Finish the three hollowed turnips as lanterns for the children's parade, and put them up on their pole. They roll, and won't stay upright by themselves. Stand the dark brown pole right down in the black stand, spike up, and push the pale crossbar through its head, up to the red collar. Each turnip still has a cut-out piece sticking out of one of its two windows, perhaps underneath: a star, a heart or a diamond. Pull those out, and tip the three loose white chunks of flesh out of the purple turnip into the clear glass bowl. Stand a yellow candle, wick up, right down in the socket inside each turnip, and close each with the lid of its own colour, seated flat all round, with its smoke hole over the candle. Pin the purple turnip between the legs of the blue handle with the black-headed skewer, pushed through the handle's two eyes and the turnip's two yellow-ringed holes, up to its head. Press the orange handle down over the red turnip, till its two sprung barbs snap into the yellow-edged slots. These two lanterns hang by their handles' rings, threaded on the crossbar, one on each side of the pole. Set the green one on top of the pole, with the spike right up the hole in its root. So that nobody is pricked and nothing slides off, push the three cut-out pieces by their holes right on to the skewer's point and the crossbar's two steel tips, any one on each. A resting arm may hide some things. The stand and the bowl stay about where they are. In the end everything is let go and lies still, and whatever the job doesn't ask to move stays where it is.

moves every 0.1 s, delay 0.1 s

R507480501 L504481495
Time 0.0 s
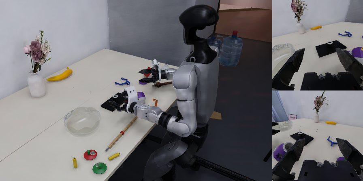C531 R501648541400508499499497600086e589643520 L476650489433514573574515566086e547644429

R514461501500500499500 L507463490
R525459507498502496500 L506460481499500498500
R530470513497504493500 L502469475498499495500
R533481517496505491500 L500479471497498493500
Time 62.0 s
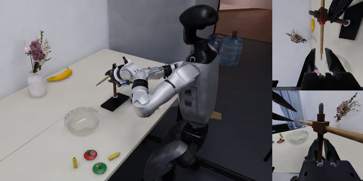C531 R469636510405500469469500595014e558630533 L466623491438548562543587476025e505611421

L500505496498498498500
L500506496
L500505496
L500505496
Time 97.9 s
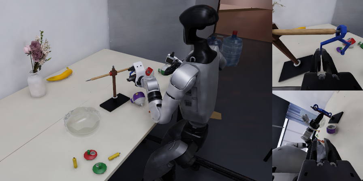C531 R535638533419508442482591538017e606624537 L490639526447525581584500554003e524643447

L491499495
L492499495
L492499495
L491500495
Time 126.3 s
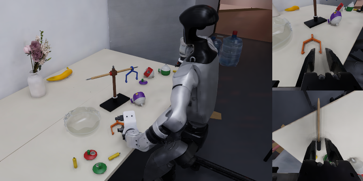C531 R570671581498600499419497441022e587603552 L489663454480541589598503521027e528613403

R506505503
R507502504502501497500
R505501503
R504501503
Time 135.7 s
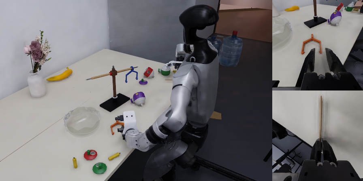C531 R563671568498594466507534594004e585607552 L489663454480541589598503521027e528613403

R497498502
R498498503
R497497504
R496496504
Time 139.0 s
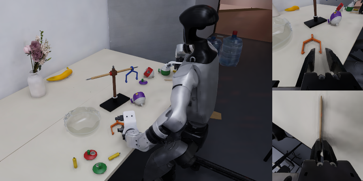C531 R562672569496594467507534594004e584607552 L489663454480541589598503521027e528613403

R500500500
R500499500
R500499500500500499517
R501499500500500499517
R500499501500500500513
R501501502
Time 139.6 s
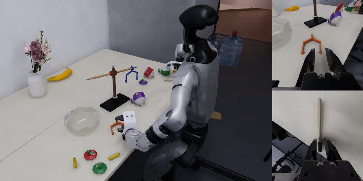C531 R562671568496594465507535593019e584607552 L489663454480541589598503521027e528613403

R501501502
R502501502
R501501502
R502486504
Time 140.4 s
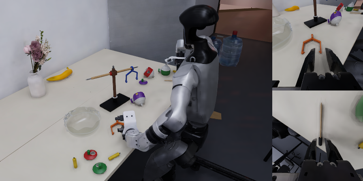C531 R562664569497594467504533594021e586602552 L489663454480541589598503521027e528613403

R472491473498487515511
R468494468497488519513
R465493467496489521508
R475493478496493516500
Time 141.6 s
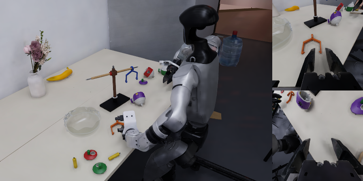C531 R538660542449573455477539589060e597602549 L489663454480541589598503521027e528613403

R468488472490515516509
R470488474489517514506
R471488475489517512508
R473489475488518511506
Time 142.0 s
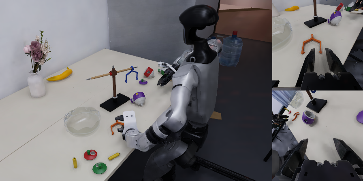C531 R528659533430559459487546588071e599607548 L489663454480541589598503521027e528613403

R475489476489519509506
R476490477488519507500
R477490477488519506500
R479491477488519504500
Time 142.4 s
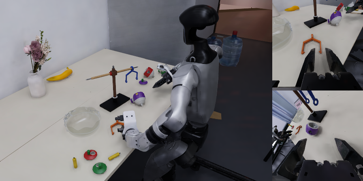C531 R520657525417547471503556583078e600615545 L489663454480541589598503521027e528613403

R488494483492512502500
R489494485492510501500
R490495485492510500500
R489494482491510501500
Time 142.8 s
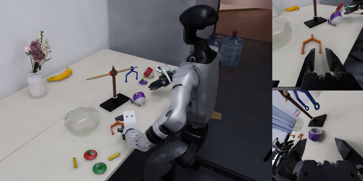C531 R515656521412544482516564575078e599623541 L489663454480541589598503521027e528613403

R493494487494506501500
R494495489495505501500
R495495489496504501500
R494493488496504501500
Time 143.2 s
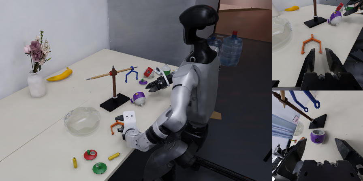C531 R512656518411544488525569568078e597628538 L489663454480541589598503521027e528613403

R494493489496504501500
R494493488496504502500
R494494488495505502500
R495494490497503502500
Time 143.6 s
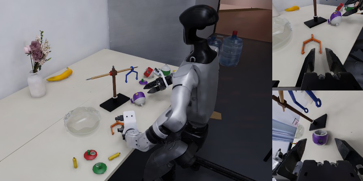C531 R510656516410544493530571564078e596632535 L489663454480541589598503521027e528613403

R498494492
R500495494
R499494494
R499494494
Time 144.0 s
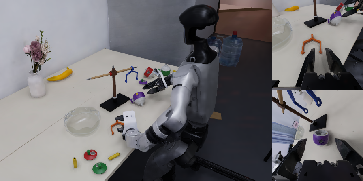C531 R509656515410544495532572562078e595634534 L489663454480541589598503521027e528613403

R500494494
R500494494
R499494493
R499494493
R500494494
R500494494
R500494494
R500494494
R499494494
R500494494
R500495495
R500495495
R500496495
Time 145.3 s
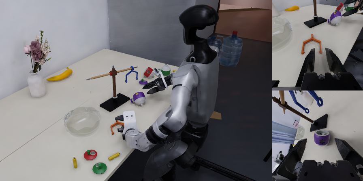C531 R509655514410543495531572562078e595634534 L489663454480541589598503521027e528613403

R500496496
R500496496
R500497496
R500497496
R500497496
R500497496
R500497496
R500497496
R500498497
R500498499
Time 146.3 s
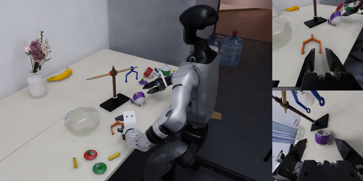C531 R509655514410542494530573562078e595634534 L489663454480541589598503521027e528613403

R500499499
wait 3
R498507498
R496515497
R492519499
R489517500
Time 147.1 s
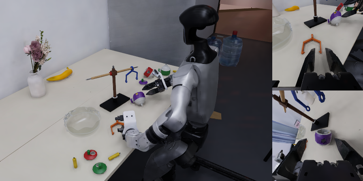C531 R508657513409542493529574561078e594635532 L489663454480541589598503521027e528613403

R491510500
R491507500
R491506500
R490505500
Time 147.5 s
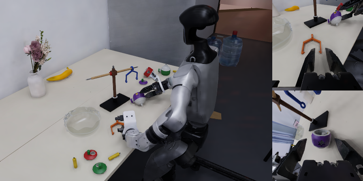C531 R505660512409542494529573561078e591637531 L489663454480541589598503521027e528613403

R494505500
R494504500
R493504499
R492504499
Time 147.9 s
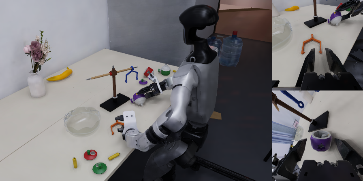C531 R502662513409542494530573561078e589638531 L489663454480541589598503521027e528613403

R492504499
R494503499
R497502499
hold
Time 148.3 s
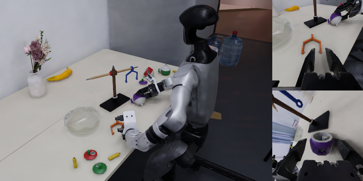C531 R500663512409542494530573561078e587639530 L489663454480541589598503521027e528613403

hold
hold
R499500499501500500467
R499500499501500500467
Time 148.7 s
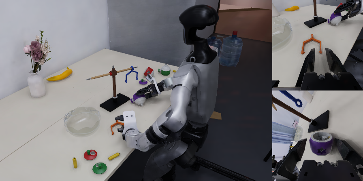C531 R500663512410542494530573561072e587639530 L489663454480541589598503521027e528613403

R499500500501500500480
R500500501500500500486
R500500501500500500485
R500500500500500500485
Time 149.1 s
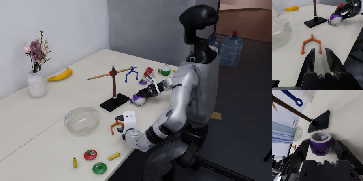C531 R500663512410542494530573562061e586638530 L489663454480541589598503521027e528613403

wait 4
R500486501
R501473501501499501490
R503469498502493506490
R505474497504489511490
R507483496506486512490
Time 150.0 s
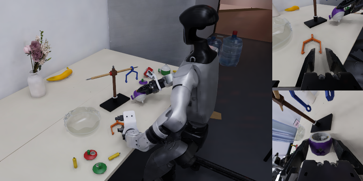C531 R501657512409540491525571566061e588636533 L489663454480541589598503521027e528613403

R508485495507484514490
R508486495508484514490
R509487496508484514490
R510488497508484513490
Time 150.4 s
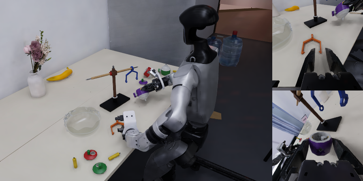C531 R505653510407528476501567574061e591632537 L489663454480541589598503521027e528613403

R510488497508484514490
R509488498507484514490
R509488499508484514490
R509489500508485513490 L508494511504506499500
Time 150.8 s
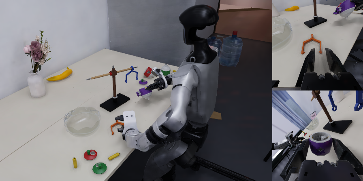C531 R509650508411517458475559577061e593629539 L489663454480541589598503521027e528613403

R508487500508486514490 L516487523508513498500
R505489501505491511490 L515487523508512498500
R505490502506491510490 L518487525508513498505
R506489501506489511490 L520486528509514497505
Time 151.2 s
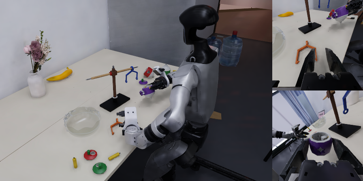C531 R512647506417510445456549575061e593627541 L493659460491534593600501509028e527614404

R504491503506491510490 L517488524508512498500
R505490502506491510490 L519489524508513498500
R506489502506489511490 L521487527509515498500
R504490502505491510490 L518488524507513498500
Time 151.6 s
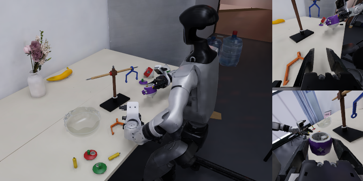C531 R515645505425505434441539571061e593626542 L498654469506525597600499494032e526616405

R504491503506491510490 L519488523507514497505
R506490502506489511490 L522486527509516497505
R505491502505491510490 L518487523508513498500
R505491503505492510490 L519489522507513498500
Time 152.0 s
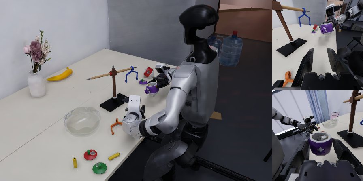C531 R518643504435502424428527563061e591626543 L504649478523514596597498477036e523620408

R504490502505492510490 L518488521507513498500
R503490502505491510490 L518487523508513498500
R501492503503495507490 L513492514504509499500
R501493503503496506490 L511494512504507499500
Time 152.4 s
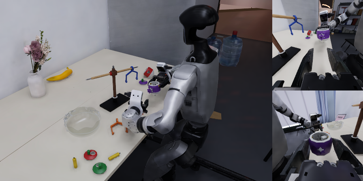C531 R521642503444501417419517555061e589626543 L509645485536506593593499464036e521624412

R501493503502497506490 L510493511504507499500
R500493504503497506490 L510492512504507499500
R499493504502498505490 L508494510503506500500
R499493504502498505490 L508494509503506500500
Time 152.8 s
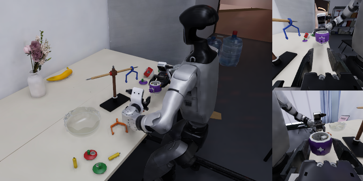C531 R522641502449501414415512551061e589626543 L512644488543502590590499457036e519625415

R499494504501498505490 L507494509503505500500
R498494504501499505490 L507495508503505499500
R498494504501499505490 L507494508503505499500
R498494504502499504490 L506495507503504500500
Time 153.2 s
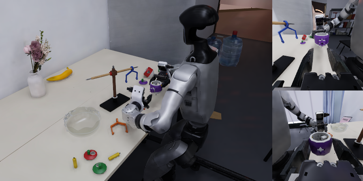C531 R523641502452501412412508548061e588626544 L514642491547499588588500453036e519627416

R497494504501500503490 L503497505502503500500
R497494504 L502498503
R497495504 L501498502
R497495504 L501497502
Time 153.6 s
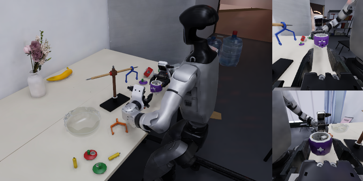C531 R523640502454501411412507546061e587626544 L515642492549498587587500451036e518628418

R497495504 L501497502
R497495504 L501497502
R497495504 L501497502
R497496504 L501497502
R498496503 L501497502
R498497502 L501498502
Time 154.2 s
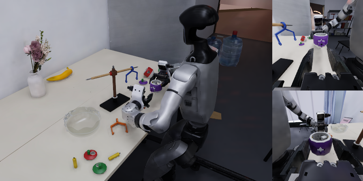C531 R523640503453501412412506547061e587625544 L515642492550498587587500450036e518628418

R499498501 L501498501
R499498501
R499498501
R499498501
R499498501
R499498501
hold
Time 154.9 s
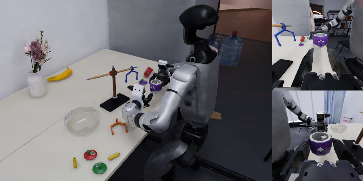C531 R523639503453501412412505547061e587625544 L515641492550497586586501450036e518628418

hold
hold
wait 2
L504499505
L508498508501500499500
